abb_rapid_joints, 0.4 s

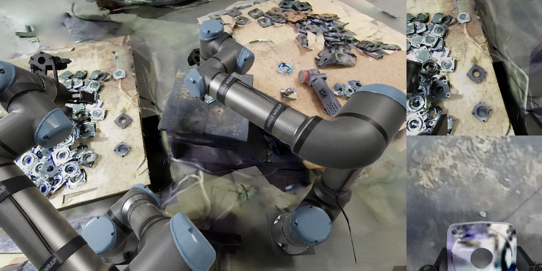R joints -48 -104 -86 -80 90 7, 527 -44 240, 0 0 -100, 57 -82 0, 76. L joints -45 -53 -111 -85 69 41, 378 391 412, 48 -2 -87, -2 -100 1, 88. Camera -102 12 1011, 49 -2 -87, -5 -100 0
T_ROB_R: MoveAbsJ [-47.6,-104.4,-85.8,-80.2,90.0,7.2], vmax, fine, tool0;
T_ROB_R: g_MoveTo 75.7;
T_ROB_L: MoveAbsJ [-45.4,-53.2,-111.3,-84.9,69.4,41.5], vmax, fine, tool0;
T_ROB_L: g_MoveTo 87.5;

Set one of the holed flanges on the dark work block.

T_ROB_R: MoveAbsJ [-47.7,-105.6,-85.7,-79.0,90.0,7.2], vmax, fine, tool0;
T_ROB_R: g_MoveTo 52.6;
